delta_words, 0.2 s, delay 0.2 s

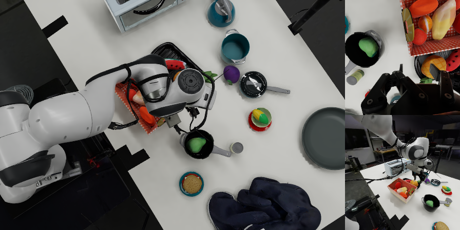R 44 1206 182, -1 100 -1, -45 0 89, 65. Camera 1375, 0 99 11, 100 0 0

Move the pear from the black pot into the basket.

R right 19 down 8 near 56 tipaway 1 ccw 9 tipright 1 close 1
